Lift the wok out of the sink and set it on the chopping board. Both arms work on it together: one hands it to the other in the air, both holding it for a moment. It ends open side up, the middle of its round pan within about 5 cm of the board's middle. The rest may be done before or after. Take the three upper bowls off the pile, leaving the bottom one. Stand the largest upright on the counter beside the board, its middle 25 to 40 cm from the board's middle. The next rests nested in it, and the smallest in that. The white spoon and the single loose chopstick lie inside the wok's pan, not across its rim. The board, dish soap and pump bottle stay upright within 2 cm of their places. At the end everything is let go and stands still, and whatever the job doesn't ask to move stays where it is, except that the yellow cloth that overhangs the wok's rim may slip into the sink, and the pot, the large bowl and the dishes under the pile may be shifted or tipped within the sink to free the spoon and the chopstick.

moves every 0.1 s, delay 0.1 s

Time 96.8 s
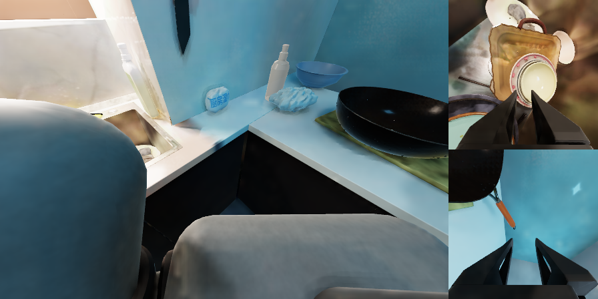C546 R655519290586513550504402519041e601577203 L386601300540580545592463485025e422505233

L499505499
L499504499
L499504500
L500504499
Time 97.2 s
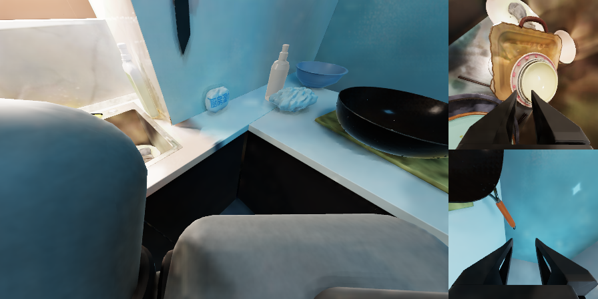C546 R655519290586513550504402519041e601577203 L386601300540580545592463485025e422505233

L500503499
hold
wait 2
L500504502
L501507503500500499500
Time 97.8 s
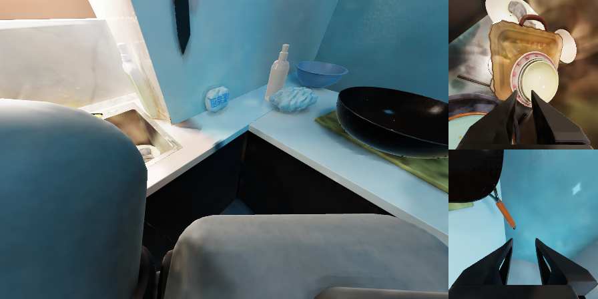C546 R655519290586513550504402519041e601577203 L386602300540580545592463485025e422505234

L501508504499500498500
L501506502
L501506502
L500506503
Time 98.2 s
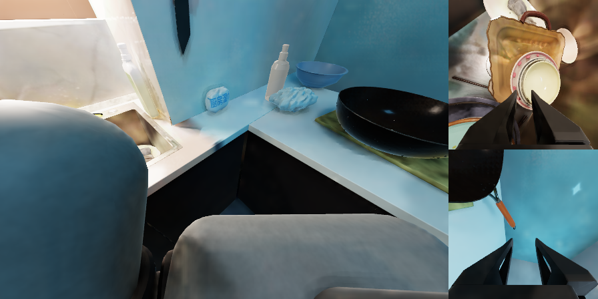C546 R655519290586513550504402519041e601577203 L386604300542579544591461485025e421507236

L500508504500500499500
L500506503
L501505503
L502505504
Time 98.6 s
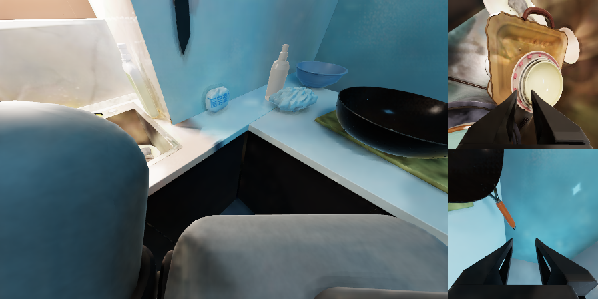C546 R655519290586513550504402519041e601577203 L387606301543579544590460485025e420508238

L502507505
L501506504
L500506503
L500506503
